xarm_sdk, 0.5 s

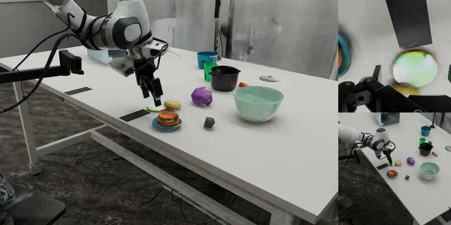R 773 -153 33, 15 -11 -98, 57 82 0, 87. Camera -111 -648 430, 83 40 -40, 44 -90 0
arm.set_servo_cartesian([773.0, -152.7, 33.2, -179.8, 10.9, 145.2])
arm.set_gripper_position(846)

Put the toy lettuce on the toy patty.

arm.set_servo_cartesian([788.2, -157.9, 16.0, -180.2, 11.8, 143.5])
arm.set_gripper_position(850)
